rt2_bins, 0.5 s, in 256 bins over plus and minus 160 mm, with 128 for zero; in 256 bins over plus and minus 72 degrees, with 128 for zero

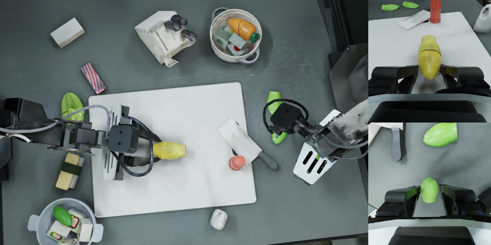R -143 -282 41, -8 -6 -99, 70 -71 -2, 31. L -75 50 37, -17 -81 -57, -98 21 -1, 30. Camera -186 6 846, 20 -3 -98, -15 -99 0

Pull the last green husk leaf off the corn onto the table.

0 128 127 120 128 128 128 75 128 128 122 128 128 128 54
